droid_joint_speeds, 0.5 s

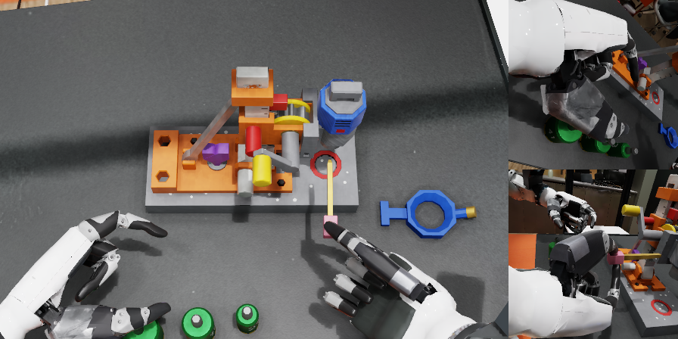R joints 8 -8 -6 -19 74 51 -25, 300 -64 117, 74 66 15, 32 -15 -94, 16, tips 10 89 181, 0 120 181, -11 82 116, -28 85 117, -46 87 119. L joints -19 49 -39 40 -36 -46 -28, 282 101 107, -3 -96 -28, -100 5 -7, 61, tips 6 -63 187, -4 -142 182, -16 -83 118, -33 -83 117, -51 -87 118. Camera 94 36 769, 39 -5 -92, -14 -99 0

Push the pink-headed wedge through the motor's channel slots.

[-0.14, 0.04, -0.01, 0.17, 0.11, 0.06, -0.09, 1.00, 0.000, 0.000, 0.000, 0.000, 0.000, 0.000, 0.000, 0.000, 0.000, 0.000, 0.000, 0.000, 0.000, 0.000, 0.000, 0.00, 0.00, 0.00, 0.00, 0.00, 0.00, 0.00, 0.33, 0.000, 0.000, 0.000, 0.000, 0.000, 0.000, 0.000, 0.000, 0.000, 0.000, 0.000, 0.000, 0.000, 0.000, 0.000]
